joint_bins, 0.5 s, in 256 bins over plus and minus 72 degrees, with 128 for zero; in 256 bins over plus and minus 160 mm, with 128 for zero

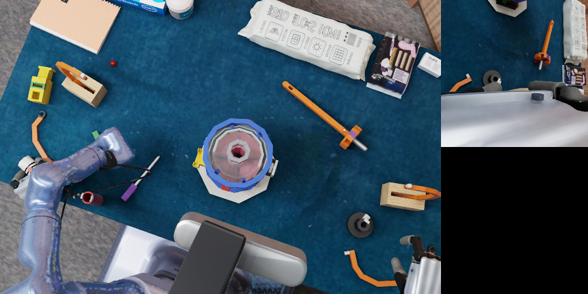R joints 9 -44 -9 -116 -89 96 5, 308 -383 283, 39 51 -77, 88 3 47, 33, tips -23 80 134, -28 131 134, -29 84 76, -47 87 73, -63 88 64. L joints -47 -107 -33 -43 -62 108 -21, 200 510 22, 50 71 -49, -85 52 -10, 37, tips 33 79 135, 38 135 132, 36 85 76, 53 87 71, 71 91 66. Camera 214 -22 1363, 16 6 -99, 35 -94 0

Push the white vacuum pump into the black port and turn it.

136 117 131 130 109 129 119 134 128 124 129 128 132 129 128 128 128 128 128 128 128 128 128 129 139 127 108 126 136 120 0 128 128 128 128 128 128 128 128 128 128 128 128 128 128 128
